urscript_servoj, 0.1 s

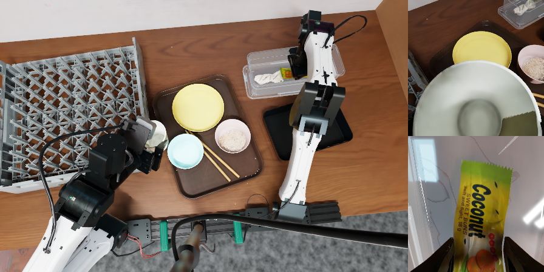R joints -14 150 139 -75 5 73, 497 -403 36, 5 -10 -99, -100 -4 -5, 40. L joints -33 47 46 -37 2 0, 236 96 236, 66 -44 -61, -55 -84 0, 74. Camera 20 -27 906, 29 -2 -96, -10 -100 -1
servoj([-0.2448, 2.6241, 2.4270, -1.3038, 0.0890, 1.2703]) # right
rq_move(143) # right
servoj([-0.5778, 0.8189, 0.8000, -0.6383, 0.0279, 0.0048]) # left
rq_move(47) # left

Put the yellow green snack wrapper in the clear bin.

servoj([-0.2558, 2.6111, 2.4591, -1.3116, 0.0868, 1.2595]) # right
rq_move(155) # right
rq_move(160) # left
